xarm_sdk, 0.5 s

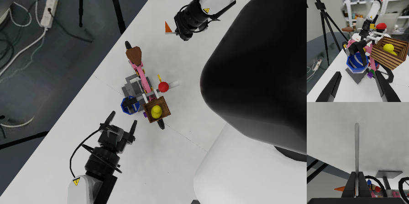R 352 -326 107, 33 30 -90, -78 62 -7, 6. L 299 126 243, 20 -96 -20, -98 -21 1, 73. Camera 187 109 928, 9 -13 -99, -82 -57 0
right.set_servo_cartesian([351.8, -325.6, 106.8, -175.4, 26.0, -126.7])
right.set_gripper_position(62)
left.set_servo_cartesian([298.8, 126.1, 243.4, 177.4, -78.7, -75.5])
left.set_gripper_position(727)

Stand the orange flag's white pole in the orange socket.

right.set_servo_cartesian([395.0, -225.1, 190.6, -170.1, 61.1, -134.1])
right.set_gripper_position(0)
left.set_servo_cartesian([299.3, 127.4, 243.8, 178.1, -78.7, -76.1])
left.set_gripper_position(731)
